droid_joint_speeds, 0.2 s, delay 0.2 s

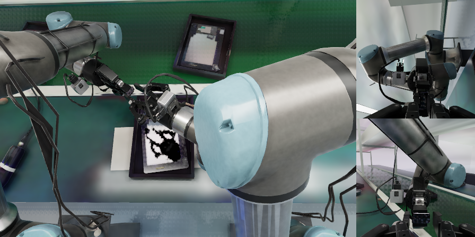R joints 109 -56 137 -248 -55 172, 414 142 200, 57 80 -18, 82 -58 1, 40. L joints 84 -46 85 -19 -149 108, 426 161 195, -57 -80 17, -9 -14 -99, 15. Camera 74 -14 779, 40 3 -91, 0 -100 -4

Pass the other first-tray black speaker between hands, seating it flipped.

[0.00, 0.00, 0.00, 0.00, 0.00, 0.00, 1.00, 0.00, 0.00, 0.00, 0.00, 0.00, 0.00, 1.00]
